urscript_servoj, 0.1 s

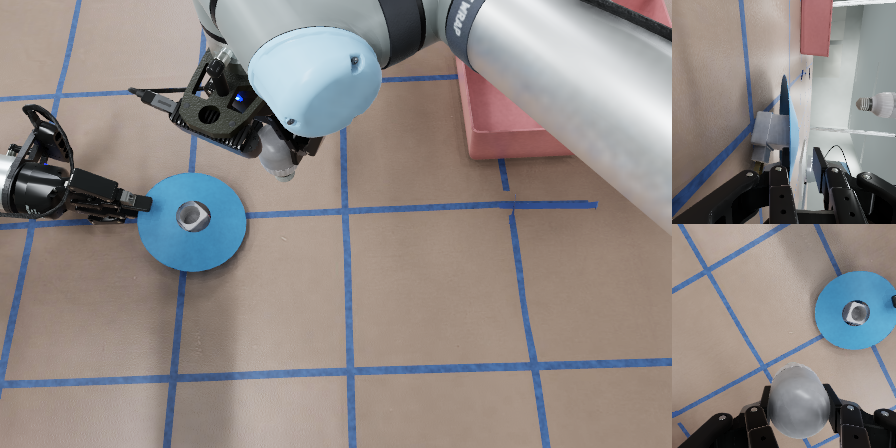R joints 119 -63 76 -103 -91 -124, 535 69 221, 1 1 -100, 46 89 1, 50. L joints -61 -133 -94 -115 39 76, 540 282 65, -14 -97 -19, -3 -19 98, 25. Camera 179 -15 798, 40 3 -91, -2 -100 -4
servoj([2.0717, -1.1058, 1.3200, -1.8003, -1.5833, -2.1618]) # right
rq_move(111) # right
servoj([-1.0678, -2.3165, -1.6377, -2.0066, 0.6733, 1.3238]) # left
rq_move(181) # left

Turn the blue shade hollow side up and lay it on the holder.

rq_move(229) # right
servoj([-1.0613, -2.3718, -1.5780, -2.1803, 0.6600, 1.4585]) # left
rq_move(237) # left
